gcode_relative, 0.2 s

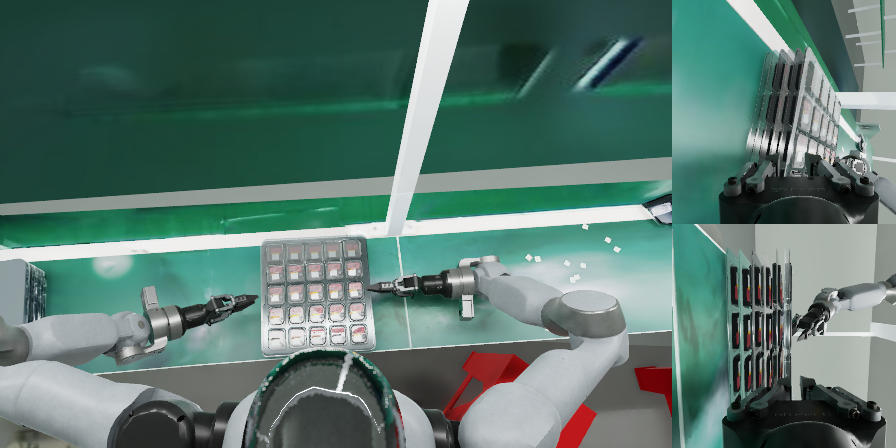R 348 -76 77, -10 100 0, -1 0 100, 10. L 308 207 88, 41 -79 -46, 21 -41 89, 29. Camera 10 -12 1287, 39 2 -92, 4 -100 -1

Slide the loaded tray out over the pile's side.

T1 G91 G1 X0.3 Y-6.4 Z0.6 A0.0 B0.0 C0.0 S8.4
T2 G91 G1 X0.0 Y0.0 Z0.0 A0.0 B0.0 C0.0 S27.8
